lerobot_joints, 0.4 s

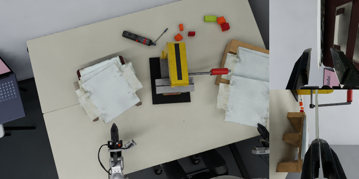R joints 51 -55 -25 -17 -38 -28 -30, 206 -269 147, 95 30 -1, 1 1 100, 2. L joints -22 61 0 43 39 -42 14, 372 344 155, 98 -19 1, 0 0 -100, 34. Camera 350 260 1261, 14 -4 -99, -26 -97 0
{"right_j1.pos": 50.5, "right_j2.pos": -54.8, "right_j3.pos": -25.1, "right_j4.pos": -16.6, "right_j5.pos": -37.7, "right_j6.pos": -27.8, "right_j7.pos": -30.2, "right_grip.pos": 3, "left_j1.pos": -22.4, "left_j2.pos": 61.0, "left_j3.pos": 0.3, "left_j4.pos": 43.2, "left_j5.pos": 38.9, "left_j6.pos": -42.5, "left_j7.pos": 14.5, "left_grip.pos": 41}

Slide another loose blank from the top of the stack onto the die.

{"right_j1.pos": 31.9, "right_j2.pos": -59.7, "right_j3.pos": -15.1, "right_j4.pos": 0.6, "right_j5.pos": -34.5, "right_j6.pos": -27.5, "right_j7.pos": -29.2, "right_grip.pos": 0, "left_j1.pos": -22.4, "left_j2.pos": 61.0, "left_j3.pos": 0.3, "left_j4.pos": 43.2, "left_j5.pos": 38.9, "left_j6.pos": -42.5, "left_j7.pos": 14.5, "left_grip.pos": 42}
